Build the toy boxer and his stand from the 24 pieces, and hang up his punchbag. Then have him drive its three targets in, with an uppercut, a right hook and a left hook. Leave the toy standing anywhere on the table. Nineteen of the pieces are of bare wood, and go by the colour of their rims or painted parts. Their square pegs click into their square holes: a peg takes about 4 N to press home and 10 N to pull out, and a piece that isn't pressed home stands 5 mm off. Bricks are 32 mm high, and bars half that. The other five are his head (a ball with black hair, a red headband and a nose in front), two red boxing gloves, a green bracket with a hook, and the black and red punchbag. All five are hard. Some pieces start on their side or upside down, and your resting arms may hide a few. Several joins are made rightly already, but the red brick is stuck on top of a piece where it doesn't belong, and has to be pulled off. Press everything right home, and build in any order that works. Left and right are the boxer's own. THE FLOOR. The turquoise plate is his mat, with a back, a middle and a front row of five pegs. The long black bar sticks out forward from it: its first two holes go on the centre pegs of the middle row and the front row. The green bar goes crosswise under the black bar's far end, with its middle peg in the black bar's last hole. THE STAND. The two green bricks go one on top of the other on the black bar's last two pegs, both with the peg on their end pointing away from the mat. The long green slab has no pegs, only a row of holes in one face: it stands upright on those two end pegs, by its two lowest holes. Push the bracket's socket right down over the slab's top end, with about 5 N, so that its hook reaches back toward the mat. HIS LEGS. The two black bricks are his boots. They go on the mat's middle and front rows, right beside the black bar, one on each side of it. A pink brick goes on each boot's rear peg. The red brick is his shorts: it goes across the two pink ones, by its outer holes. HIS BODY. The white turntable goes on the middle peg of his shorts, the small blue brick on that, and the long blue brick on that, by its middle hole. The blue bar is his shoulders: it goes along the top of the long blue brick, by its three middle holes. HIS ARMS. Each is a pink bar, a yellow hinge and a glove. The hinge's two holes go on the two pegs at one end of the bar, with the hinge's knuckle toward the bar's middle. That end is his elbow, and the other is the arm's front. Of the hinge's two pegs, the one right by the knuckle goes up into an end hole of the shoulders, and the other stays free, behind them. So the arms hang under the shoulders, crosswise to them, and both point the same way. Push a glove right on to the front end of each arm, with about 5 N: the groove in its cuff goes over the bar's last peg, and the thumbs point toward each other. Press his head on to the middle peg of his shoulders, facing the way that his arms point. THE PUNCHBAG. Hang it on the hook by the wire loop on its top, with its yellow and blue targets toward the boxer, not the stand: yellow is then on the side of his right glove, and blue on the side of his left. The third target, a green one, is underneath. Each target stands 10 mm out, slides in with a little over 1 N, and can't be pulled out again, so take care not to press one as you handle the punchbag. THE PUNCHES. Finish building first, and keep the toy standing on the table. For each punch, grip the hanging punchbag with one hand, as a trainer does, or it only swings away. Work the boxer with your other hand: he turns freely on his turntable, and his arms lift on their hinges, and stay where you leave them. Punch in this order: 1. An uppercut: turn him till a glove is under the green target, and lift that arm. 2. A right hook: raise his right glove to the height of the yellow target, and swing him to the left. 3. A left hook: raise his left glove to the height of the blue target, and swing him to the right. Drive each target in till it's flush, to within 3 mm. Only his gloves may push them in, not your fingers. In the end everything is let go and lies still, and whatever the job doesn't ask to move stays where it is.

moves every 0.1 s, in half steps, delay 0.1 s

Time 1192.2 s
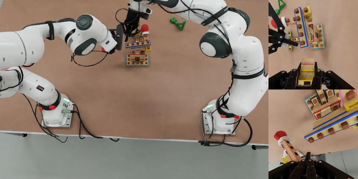C570 R486725410469577445589503455000e589648362 L471725402523591535486538409032e372622309

R506512502504500490500 L498546502547588570490
R506512502504500490500 L502550500541588574490
R506512502504500490500 L506552500535588578490
R506510502504500490500 L508554502531586584490
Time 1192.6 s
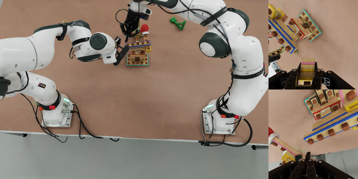C570 R487725409469577444589503455000e589648362 L470733402508586550434542438032e379623309

R506510502504500490500 L512562502527580586490
R506508502504500492500 L516572502521578586490
R504506502504500492500 L530572502511554560490
R502504502504498494500 L540568502500532534490
